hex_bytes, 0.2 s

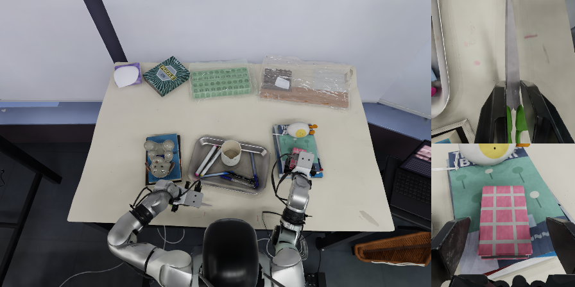R 294 971 418, 25 54 80, 96 -1 -29, 74. L -110 1000 276, 38 93 1, -26 12 -96, 13. Camera 1052, -2 89 45, 100 2 0

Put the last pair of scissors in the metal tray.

8008008008008008001508DB6E386E86481B7C7E34
